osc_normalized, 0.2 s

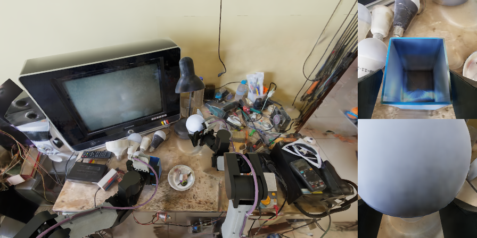R 485 -159 143, 83 56 -4, 56 -83 -3, 69. L 316 71 111, 94 -25 -24, -26 -97 -2, 86. Camera -76 -58 828, 69 -2 -72, -4 -100 -1

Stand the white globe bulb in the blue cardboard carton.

[-0.076, 0.137, 0.072, -0.004, -0.008, 0.018, 0.33, -0.014, -0.052, 0.090, 0.008, 0.005, -0.082, -0.99]
